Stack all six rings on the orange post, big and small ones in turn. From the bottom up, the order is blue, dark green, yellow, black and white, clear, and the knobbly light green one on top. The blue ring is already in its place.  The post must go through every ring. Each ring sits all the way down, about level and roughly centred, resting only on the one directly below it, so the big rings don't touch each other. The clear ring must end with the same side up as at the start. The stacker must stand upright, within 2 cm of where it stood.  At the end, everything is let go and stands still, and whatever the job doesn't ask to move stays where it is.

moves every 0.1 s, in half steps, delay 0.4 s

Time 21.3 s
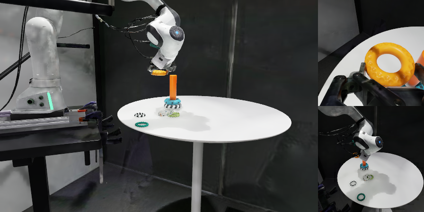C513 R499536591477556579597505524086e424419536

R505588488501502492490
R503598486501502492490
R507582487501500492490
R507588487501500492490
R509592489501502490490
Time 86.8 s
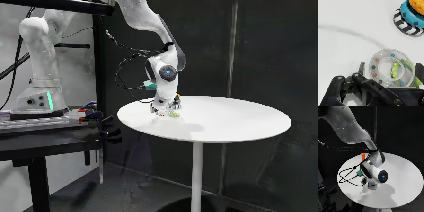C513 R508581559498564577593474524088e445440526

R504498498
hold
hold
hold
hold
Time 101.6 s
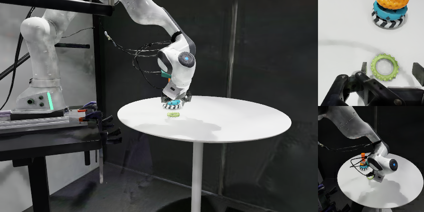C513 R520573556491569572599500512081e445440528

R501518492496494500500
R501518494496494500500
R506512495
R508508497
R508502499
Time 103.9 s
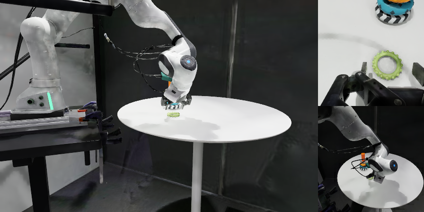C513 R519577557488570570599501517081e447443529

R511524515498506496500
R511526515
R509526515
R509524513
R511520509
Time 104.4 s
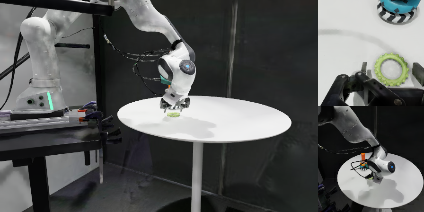C513 R518581561487570570599502517081e448445529

R513516507
R514512505
R514512505
R512512503
R508512503
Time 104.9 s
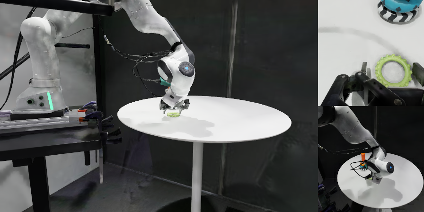C513 R517584562487570570599502517081e449446530

R504510502
R502506500
hold
R502498496
R502496496
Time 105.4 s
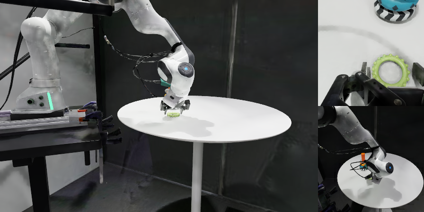C513 R519585563489571570599501514081e449447531

R500496498
hold
R496498500
R496498502
R496498500
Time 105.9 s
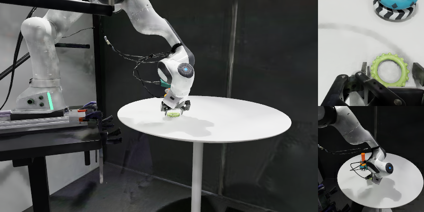C513 R519585563490571570599500514081e449447531

R496498500
R496498500502500502460
R496498500502500502460
R496498500502500502460
R496498500502500502460
R498498500502500502460
R498498500502500502460
R498500500500500500460
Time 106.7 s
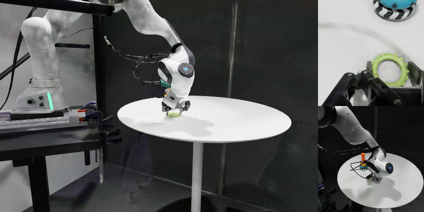C513 R519585563490571569599500514066e449447531

R500500500
hold
hold
hold
R500478500
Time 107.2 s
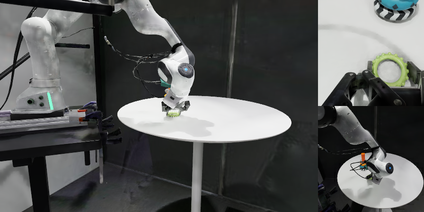C513 R519585563489571570599501515064e449447531

R500454500
R501416506500498500490
R497380514
R492354527498496502490
R483344538496494504490
R478342548494492505490
R474348550494490505490
R474354550492490505490
R474358548492492505490
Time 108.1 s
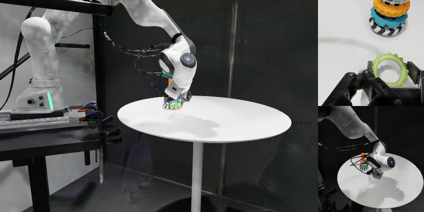C513 R522571566490569572599498516064e445440531

R477376560492494505490
R478394570494494505490
R479434582492496505490
R482470586492496505490
R484494566492498505490
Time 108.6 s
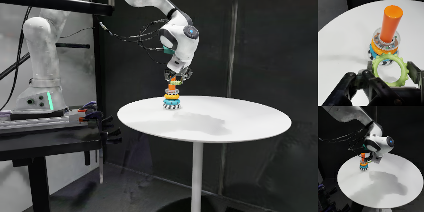C513 R522543577486569571598498521064e434427534

R493508559492500503490
R502510550492502501490
R508512547494504501490
R510512543494504501490
R514512541494504501490
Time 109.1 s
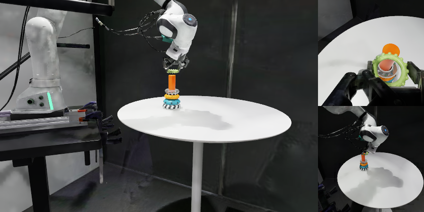C513 R519532592482568571597499525064e428423538

R517510537496504500490
R519508532496506500490
R519506530496506500490
R519506530498506498490
R519504530
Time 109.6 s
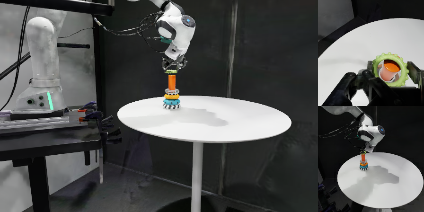C513 R517533600481569569597500526064e428423540

R517506531
R516504525
R518504518
R517502515496506500490
R519502512496506500490
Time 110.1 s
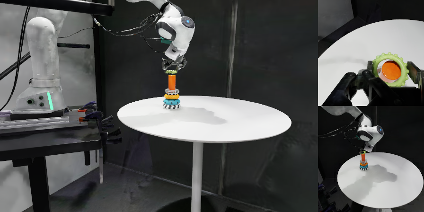C513 R517534603481570569597500526064e429424541

R517502513
R517504511
R513504509
R509504507
R504502502
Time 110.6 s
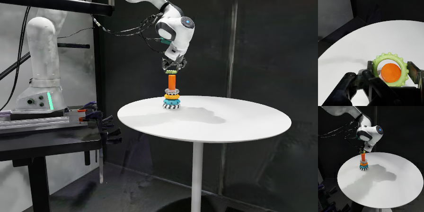C513 R517534605482570569597500525064e429424542

hold
hold
R498500496
R498500496
R498500496
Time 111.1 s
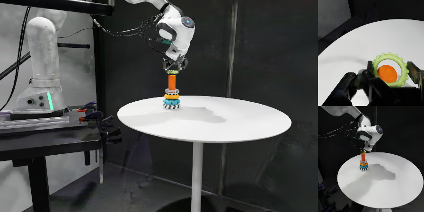C513 R519535607483571569597501523064e430425543

R498500496
R498500496
R498500496
R498500496
R498510496
R499520494500498498490
R499530494
R500538496
R500544498
R500548500
R500558504504498496490
R503560506506498495490
R505560508506498495490
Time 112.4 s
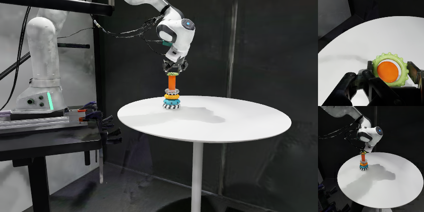C513 R519538606483571568597501523064e431426543

R505550508508500495490
R507540509508500497490
R509530509508500497490
R509522509508500497490
R509520509508500497490
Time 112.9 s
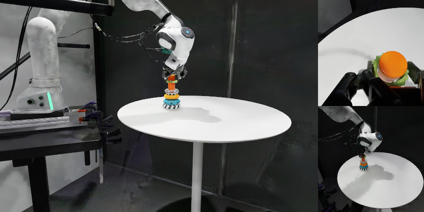C513 R518549605482572567597502524064e434430544

R509518509506500495490
R507520509506500495490
R507520509506500497490
R507514509508500497490
R507510509508500497490
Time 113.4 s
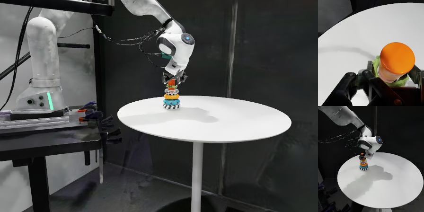C513 R518555605482572567597503524064e437433545

R507504509508500495490
R507502509508500495490
R507500509508500495490
R507500509508500495490
R505500508506500497490
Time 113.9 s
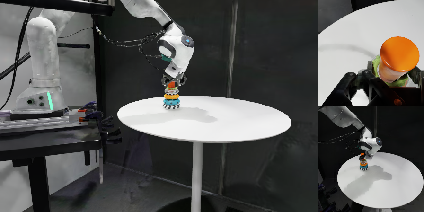C513 R518557605481572566597503524064e438435545

R502500504
hold
hold
R500500502500500500523
R500500502500500500523
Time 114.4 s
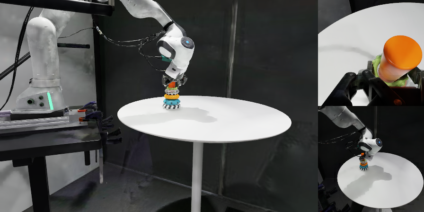C513 R519558606482571568597501524064e438435545

R500500500500500500523
R500500500500500500517
R500500500500500500507
hold
hold
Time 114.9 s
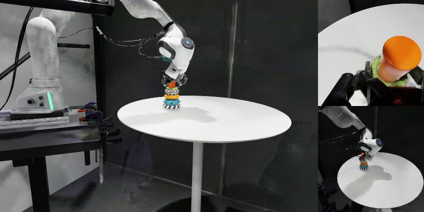C513 R519558606483570569597500524075e438435545

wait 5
R504486480
R509472461
R516448428
R515424402
R509416399
R504416405
R491440439496496504500
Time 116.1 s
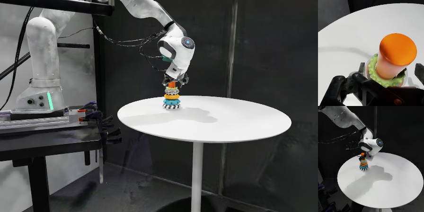C513 R521557604484570569597500523088e438435544

R483464467496494504500
R475484488494494505500
R473494494495494507500
R473496494495496507500
R475496494495496507500
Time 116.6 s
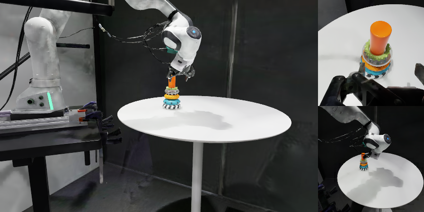C513 R527545589486569571598498521088e437431538

R479494494494498505500
R485492493
R490492495
R494492497
R496496498
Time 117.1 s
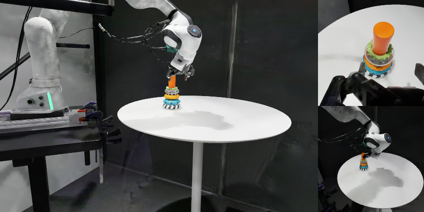C513 R525545588484570570597499524088e436430538

hold
hold
R502504500
R504504500
R504502502
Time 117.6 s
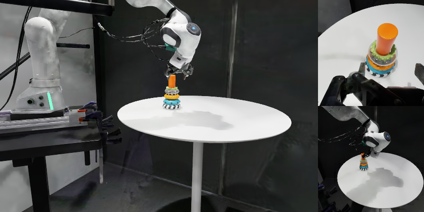C513 R523543588483571569597500524088e435429538

R504502502
R504502502
R504502502
R504502502
R504502502
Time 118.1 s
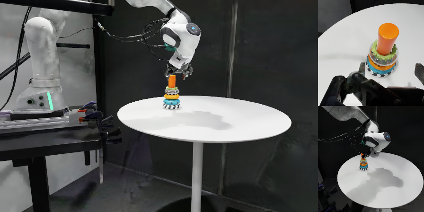C513 R523544588483571569597501524088e435429538

R504502502
R504502500
R504502500
R504502500
R504502500
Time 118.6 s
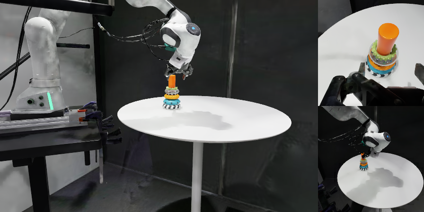C513 R523544588483571569597501524088e435429538

R504502500
R504502500
R504502500
R504502500
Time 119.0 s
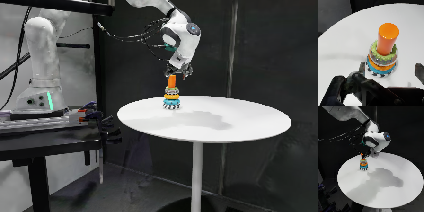C513 R523544588483571569597501524088e435429538

done
